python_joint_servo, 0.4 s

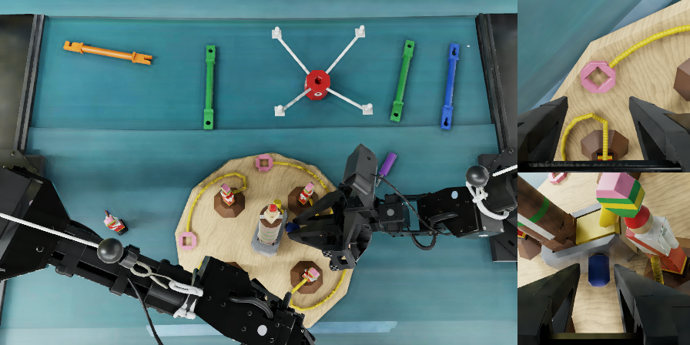R joints 10 14 56 11 -41 33, -39 -56 41, 0 87 -50, 80 -30 -52, 26. L joints -21 36 -18 0 72 112, -186 -9 54, 1 0 -100, 70 71 1, 46. Camera -160 12 775, 28 -1 -96, 0 -100 1
right.servo_j([0.171, 0.236, 0.979, 0.200, -0.707, 0.574])
right.gripper.move(0.026)
left.servo_j([-0.375, 0.629, -0.307, 0.007, 1.253, 1.950])
left.gripper.move(0.046)

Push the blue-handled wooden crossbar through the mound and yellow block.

right.servo_j([0.176, 0.229, 0.998, 0.195, -0.719, 0.577])
